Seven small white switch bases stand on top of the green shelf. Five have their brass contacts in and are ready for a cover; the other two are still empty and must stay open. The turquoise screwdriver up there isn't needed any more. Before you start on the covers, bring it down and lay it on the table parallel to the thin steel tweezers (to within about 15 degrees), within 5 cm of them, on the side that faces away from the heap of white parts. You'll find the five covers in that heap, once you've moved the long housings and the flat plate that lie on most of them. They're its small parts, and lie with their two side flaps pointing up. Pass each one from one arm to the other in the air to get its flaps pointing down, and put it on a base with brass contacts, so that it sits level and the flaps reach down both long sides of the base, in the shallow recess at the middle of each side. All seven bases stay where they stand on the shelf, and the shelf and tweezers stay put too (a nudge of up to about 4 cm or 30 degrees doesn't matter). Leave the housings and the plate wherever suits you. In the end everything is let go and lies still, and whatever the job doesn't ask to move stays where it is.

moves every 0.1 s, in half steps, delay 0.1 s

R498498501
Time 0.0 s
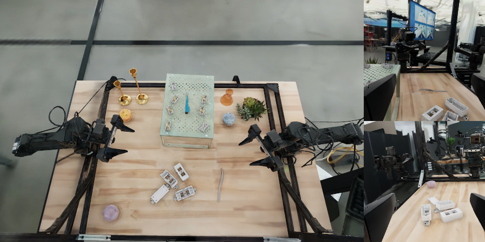C565 R557698309406494465465515592081 L451697321597485480479494402081

R498494505496502495500
R493490509494506490500
R488484513490510485500
R484478519488514481500
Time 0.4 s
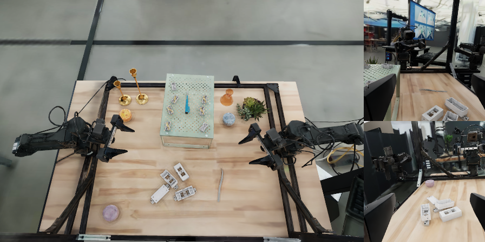C565 R556696310405497468468519593081 L451697321597485480479494402081

R480472525485516478500
R473470530481520473500
R469470534479522470500
R463470537478526468500
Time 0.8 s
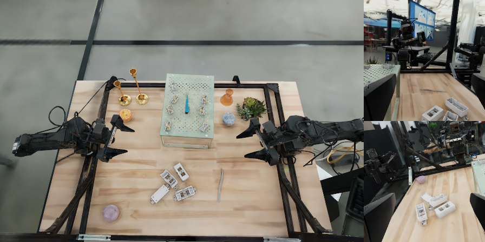C565 R551690316403510479484534593081 L451697321597485480479494402081

R458470541478530468500
R453472543476534469500
R449472549476538469500
R445478550476538467500
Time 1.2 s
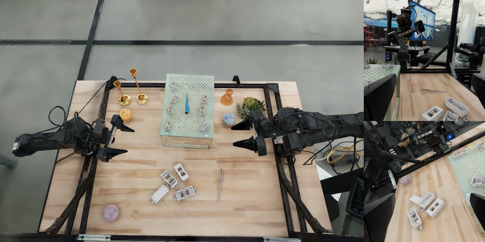C565 R542684324405530496512549586081 L450697321597485480479494402081

R441484552478540466500
R438490555478544468500
R437496558482546471500
R438500560484546472500
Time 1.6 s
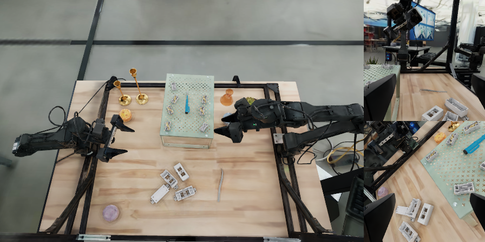C565 R529683335417553516548554570081 L450697321597485480479494402081

R440508559485546474500
R442516560488546475500
R445522561491546478500
R451526559494544479500
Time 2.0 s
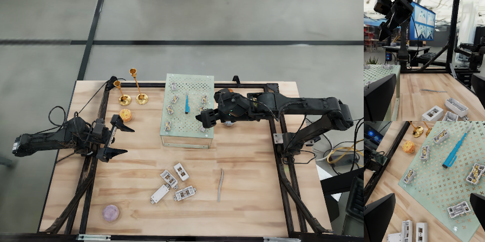C565 R517686347436569534576548545081 L450697321597485480479494402081

R453530556497542482500
R460534555498540484500
R466538550500538483500
R472538548500534485500
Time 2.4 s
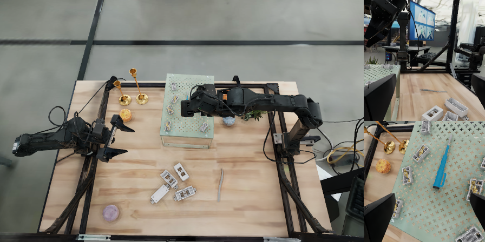C565 R508692359458577548591538520081 L450697321597485480479494402081

R476536542502530488500
R480534536503526490500
R487528531503522492500
R490524523501516493500
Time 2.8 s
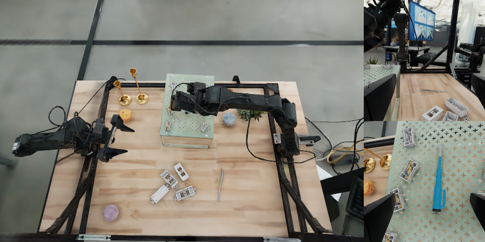C565 R504700367475579555595530501081 L450697321597485480479494402081

R494520517502512495500
R497512510501508497500
R498504505
hold
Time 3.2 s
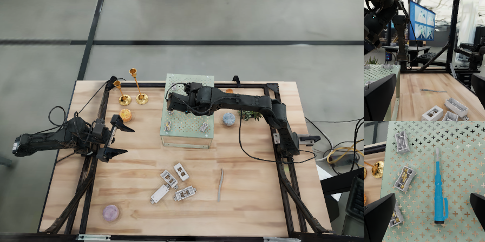C565 R503703370481579558596527495081 L450697321597485480479494402081

hold
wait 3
L502500499502500504500
L504498498501500508500
L507498497503500514500
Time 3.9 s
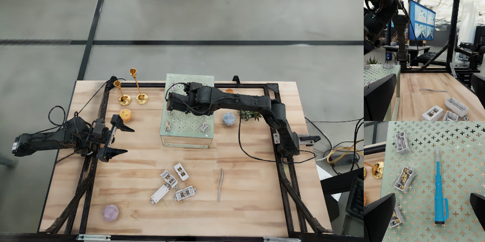C565 R503703370481579558596527495081 L451697321597487480479494402081

L511502495505502517500
L513500495506502521500
L515500494508502525500
L518502491509504529500
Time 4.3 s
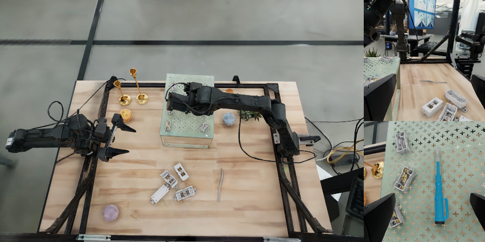C565 R503703370481579558596527494081 L452696320598499479479495402081

L524502490510504530500
L528504489511504532500
L532508487514506535500
L535512486517506536500
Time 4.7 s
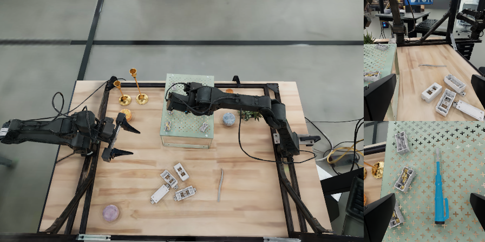C565 R503703370481579558596527494081 L457697318595521477477497403081

L536516483517508536500
L540522482518510538500
L544526480518512540500
L544530476521514541500
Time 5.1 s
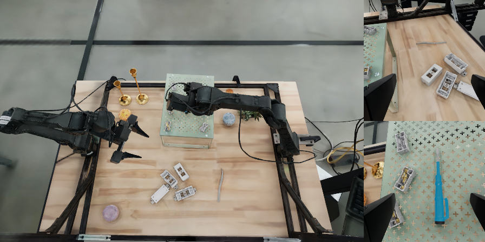C565 R503703370481579558596527494081 L464701315584549476471502404081

L544534476523514540500
L544544476523516540500
L541548473522516539500
L538554472522518539500
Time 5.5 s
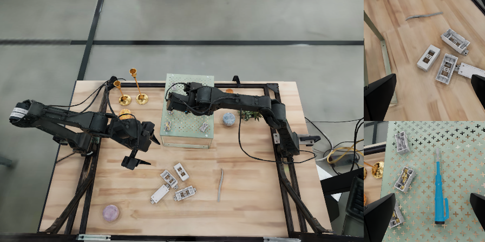C565 R503703370481579558596527494081 L473709311564574478460507408081

L536558470520518539500
L532562472520518539500
L525566472521518537500
L521566472521520535500
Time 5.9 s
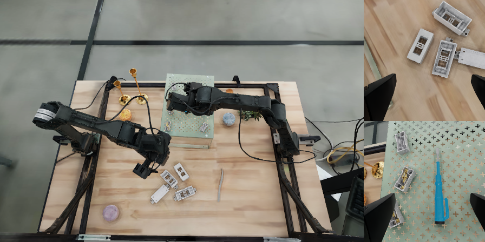C565 R503703370481579558596527494081 L479720305539591483447506415081

L517564474519520531500
L513564478516518530500
L509562479516516528500
L506558483514514524500
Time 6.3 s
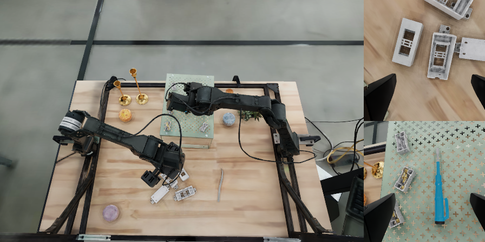C565 R503703370481579558596527494081 L482733301516598491436504424081

L502550484513514521500
L501542487510512520500
L498534490507510517500
L497526493505506511500
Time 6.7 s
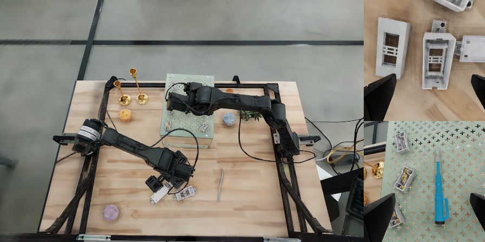C565 R503703370481579558596527494081 L482742298502600498429500430081

L498516496504504505500
L499506498
hold
hold
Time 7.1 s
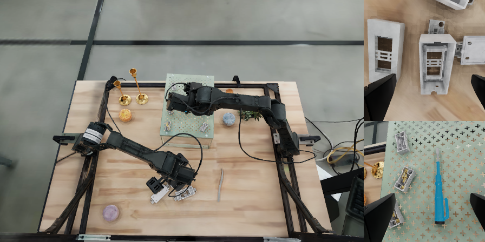C565 R503703370481579558596527494081 L482744297499600500427499431081

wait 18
R502504504500500500490
R502508506500500500490
R501514508502500499471 L501502497500500500491
R503520512502500499477 L500502496499500503491
